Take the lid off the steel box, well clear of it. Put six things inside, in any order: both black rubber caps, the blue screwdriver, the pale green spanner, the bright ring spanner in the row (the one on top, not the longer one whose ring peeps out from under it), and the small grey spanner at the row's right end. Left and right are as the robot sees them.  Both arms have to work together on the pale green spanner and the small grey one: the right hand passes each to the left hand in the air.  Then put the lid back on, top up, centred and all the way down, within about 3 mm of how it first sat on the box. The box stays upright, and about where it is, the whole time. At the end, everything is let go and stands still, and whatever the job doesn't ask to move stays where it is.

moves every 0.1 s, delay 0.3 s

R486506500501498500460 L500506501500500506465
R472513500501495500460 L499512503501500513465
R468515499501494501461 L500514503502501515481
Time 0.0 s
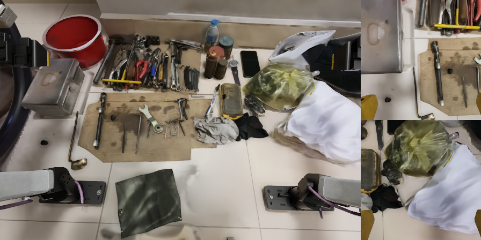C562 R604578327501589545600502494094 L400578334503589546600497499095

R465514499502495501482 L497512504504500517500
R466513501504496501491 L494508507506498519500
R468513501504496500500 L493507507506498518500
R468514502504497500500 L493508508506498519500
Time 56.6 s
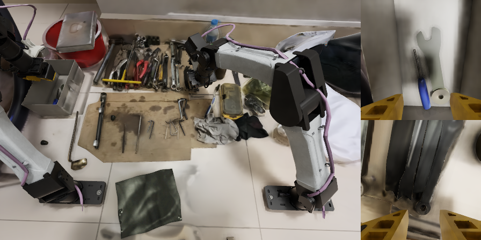C562 R515646369490594531596501528029 L365626363495599513600505500044

R502521497497498498500 L516476471500499505500
R502519497497498498500 L518489463501500504500
R502516497497498499500 L519503460
R502515497497498499500 L516507465501500502500
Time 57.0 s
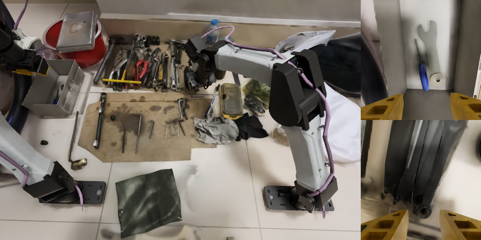C562 R515647369490594532596501528029 L368614359490599514599510499044

R502515497497498499500 L515509470504500502500
R502515497497498498500 L516510470504501502500
R502514497498499498500 L512511469504501501500
R502510498 L508513469505501501500
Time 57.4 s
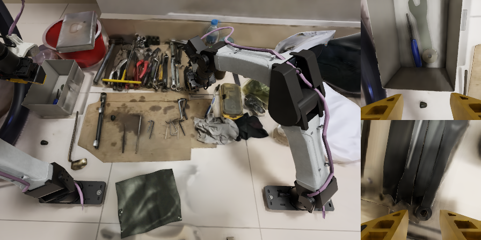C562 R515648369490594532596501528029 L374612343488598514599512499044

R501503499 L506517468504501500500
R499498501 L499521468502501498500
R499497501 L493523470502501496500
R499498501 L490526472502502495500
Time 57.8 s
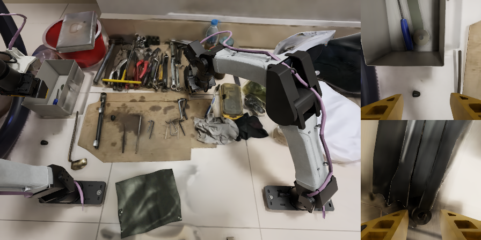C562 R516652368491595529596500529029 L379614329486597518599514498044

R500498501 L489530473501503494500
R500498501 L489530477502504493500
R500498501 L488529481502504493500
R500498500 L489529478499501492500
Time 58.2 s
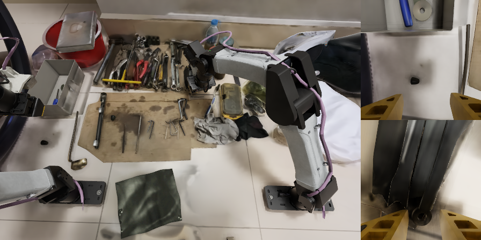C562 R516652368491595529596500529029 L376619317489598518599512501044

R500500500 L500500500500500500500
L500500500
L496501500500497498500
L495504499499496497500
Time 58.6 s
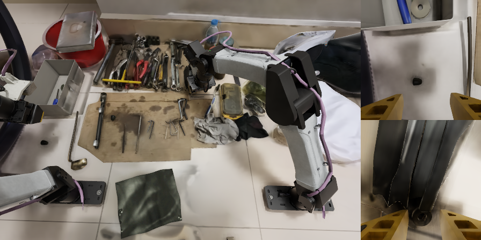C562 R516652368491595529596500529029 L376619317487596524599515493044

L501504503499499497500
L501504504
L501504505
L501504505
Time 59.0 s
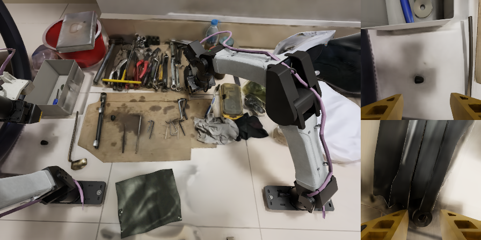C562 R516652368491595530596500529029 L375618316487596524599515495044

L501504505
L501504504
L500503503
L500501503
L500500502
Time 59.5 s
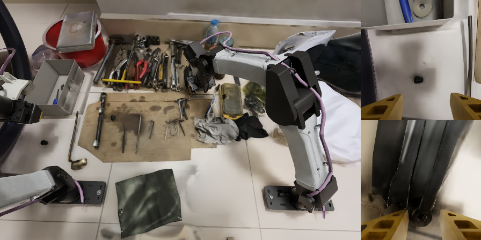C562 R516653368491595529596500529029 L375619317487596523599514494044

L500500502
hold
hold
hold
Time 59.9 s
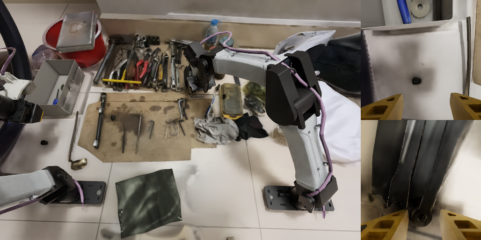C562 R516653368491595529596500529029 L376619317489597523599513495044

hold
hold
R500499500500500500472 L501512496503498502490
R500499500500500500472 L501525492506495503490
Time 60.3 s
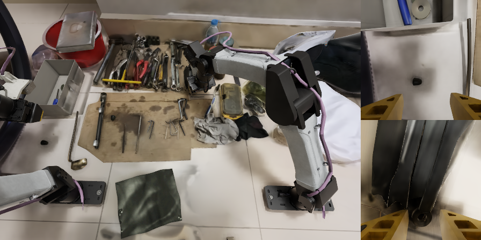C562 R516653368491595529596500529029 L375619317489596524599513495044

R500499500500500500484 L499534485508494503494
R500499500500500500484 L494534484509493504500
R500499500500500500484 L485528486511493505500
L482527487512495506500
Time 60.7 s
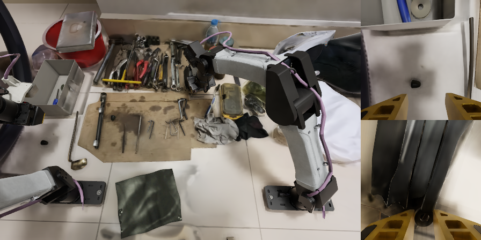C562 R516653368491595529596500529017 L376624316487596526599514497035

L481526487512496506500
L483525488511498506500
L488516495508501506500
L489514501507503506500
